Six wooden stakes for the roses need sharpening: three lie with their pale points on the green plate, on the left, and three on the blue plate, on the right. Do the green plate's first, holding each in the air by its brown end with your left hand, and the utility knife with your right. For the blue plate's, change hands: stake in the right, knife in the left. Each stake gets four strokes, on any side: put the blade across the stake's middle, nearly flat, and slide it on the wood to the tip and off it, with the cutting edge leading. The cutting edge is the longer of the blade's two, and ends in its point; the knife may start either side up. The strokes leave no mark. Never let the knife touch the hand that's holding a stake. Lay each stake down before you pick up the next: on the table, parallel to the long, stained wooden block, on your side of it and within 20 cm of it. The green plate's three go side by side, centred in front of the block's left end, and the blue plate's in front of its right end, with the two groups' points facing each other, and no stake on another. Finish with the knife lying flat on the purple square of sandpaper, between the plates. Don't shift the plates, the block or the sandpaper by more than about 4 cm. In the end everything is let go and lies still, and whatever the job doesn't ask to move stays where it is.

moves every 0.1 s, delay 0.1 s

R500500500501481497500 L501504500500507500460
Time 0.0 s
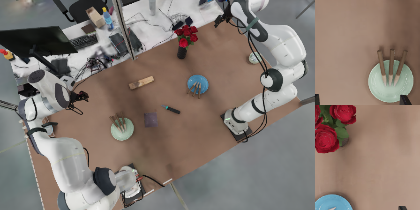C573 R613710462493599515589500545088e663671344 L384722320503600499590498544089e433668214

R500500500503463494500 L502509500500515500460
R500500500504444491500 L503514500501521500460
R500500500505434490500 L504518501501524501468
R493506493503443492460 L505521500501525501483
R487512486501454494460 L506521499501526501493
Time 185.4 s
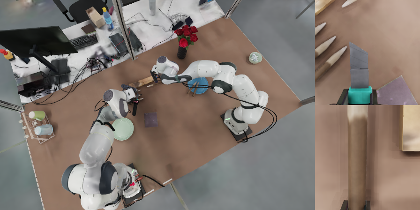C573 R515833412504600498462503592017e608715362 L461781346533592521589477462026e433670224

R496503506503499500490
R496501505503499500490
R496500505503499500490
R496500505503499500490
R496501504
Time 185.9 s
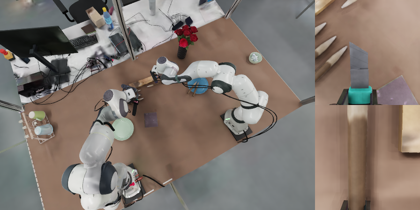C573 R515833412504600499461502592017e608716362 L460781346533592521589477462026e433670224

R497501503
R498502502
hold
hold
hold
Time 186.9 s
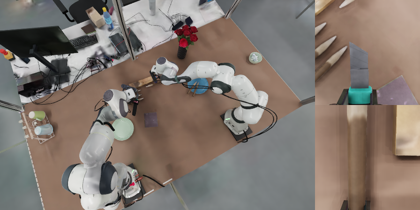C573 R513834413503600502461499592017e607717362 L460781346533592521589477462026e433670224

R508500495498500503490
R510500494497500502515
R510498494497500501515
R510497493497500501515
R509495493497500501507
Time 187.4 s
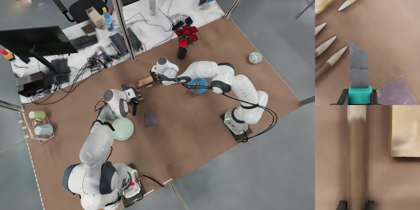C573 R513835414501600503461498592029e608716362 L460781346533592521589477462026e433670224

R509495493497500501500
R509496492497500500500
R508497492497500500500
R506499493
R503501495
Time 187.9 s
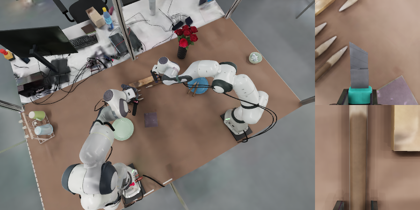C573 R514833413501600502462499592032e609714362 L460781346533592521590477462026e433670224

R500502497
R499502500
R498485501
R498468501
R500457500500507500509
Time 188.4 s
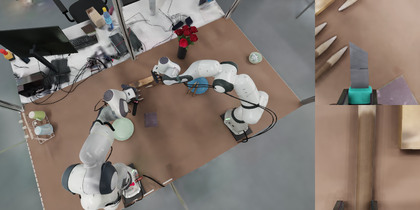C573 R515832412500600500461500592032e610712362 L460781346533592521590477462026e433670224

R505452498499514499509
R512455495498521498508
R517461493498526497500
R523469491499528496500
R527474489499529496500
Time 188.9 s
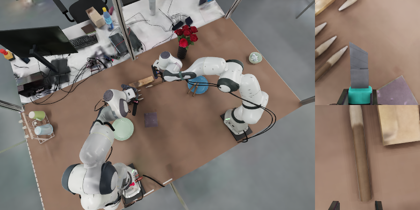C573 R515817411498600499479501598041e614704359 L460781346533592521590477462026e433670224

R531479486499529496500
R533481484499529496500
R535485483500530496500
R535487482500530496500
R534490482501530497500
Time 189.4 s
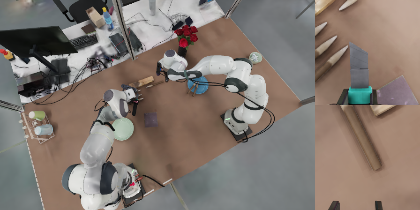C573 R527809406501600496518504598041e621693354 L460781346532592521590478462026e433670224

R533493483501529498500
R532494484501529499500
R532494484501530499500
R532494484501530499500
R531493484501530499500
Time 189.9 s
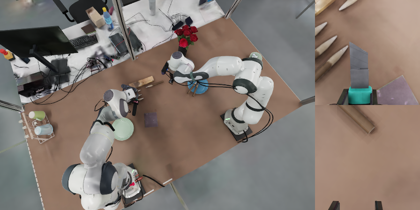C573 R538809400501600494548505588041e628686349 L460781346532592521590478462026e433670224

R531493483501529499500
R530492483501529499500
R529492483501529499500
R529491484501530499500
R528491484501530499500
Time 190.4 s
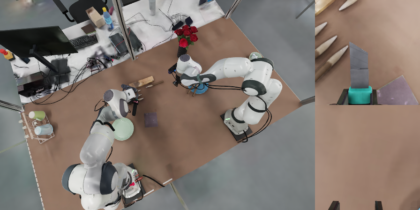C573 R551808394502600493576504565041e636679344 L460781346532592521590478462026e433670224

R528491484501530500500
R527491484501529500500
R527491484501529500500
R526490484500529500500
R526490485500529500500
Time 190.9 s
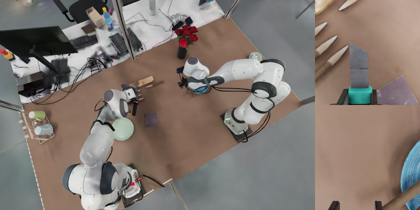C573 R564808387501600492595501531041e646673338 L460781346532592521590478462026e433670224

R525490485501529500500
R525490485501529501500
R525491485501529501500
R525491485501529501500
R524492486501530501500
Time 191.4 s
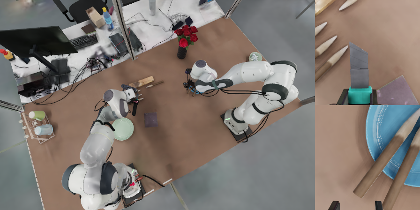C573 R575808381500600491600500499041e655670334 L460781346532592521590478462026e433670224

R522494487501529501500
R514493492501521501500
R511496495501520501500
R508497498501520501500
R505498501501519501500
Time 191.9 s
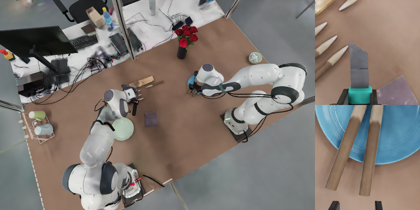C573 R584809375498600491596499470041e664668330 L460781346532592521590478462026e433670224

R501500502501514501500
R497500504501509501500
R494500504501506501500
R492501505501504501500
R491502505501504501500
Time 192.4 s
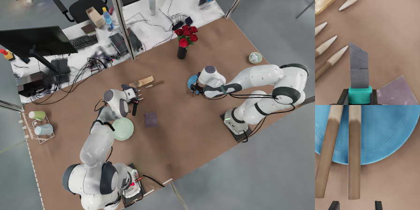C573 R588812374498600491591499459041e665668329 L460781346532592521590478462026e433670224

R491504506501503501500
R490503506501503501500
R489502507
R488501507
R488500507
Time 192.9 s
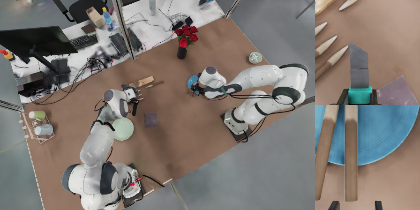C573 R589813373497600492591500458041e665668329 L460781346532592521590478462026e433670224

R488500507
R488500507
R489500507
R490499506
R492499505
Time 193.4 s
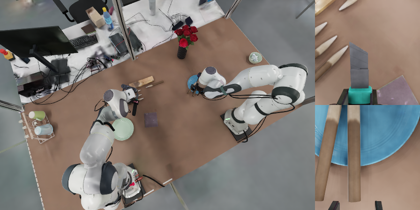C573 R587813374496600493590501456041e664668330 L460781346532592521590478462026e433670224

R495499503
hold
hold
R502499498
R502498498
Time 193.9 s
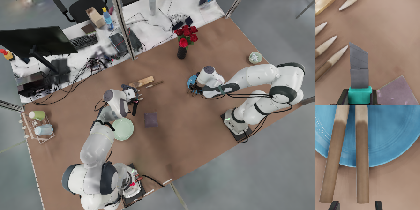C573 R585813375496600493590500456041e662669331 L460781346532592521590478462026e433670224

R502498498
R502498498
R502498498
R501498499
R501498499
R501498500
R501498500
R501498500
R501498500
R501498500
R501498500
hold
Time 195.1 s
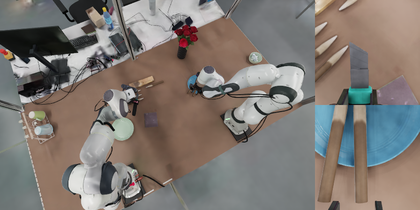C573 R585813375496600492590500456041e662669331 L460781346532592521590478462026e433670224

hold
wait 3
R503513501
R504523502
R504528502
R502533504
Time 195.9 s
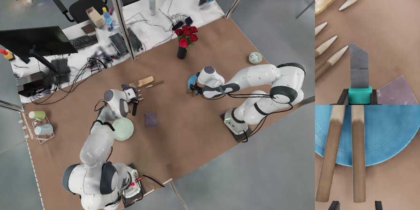C573 R586814375497600492590500456041e662669331 L460781346532592521590478462026e433670224

R500534505
R499532506
R498528505
R497523505
R496520504
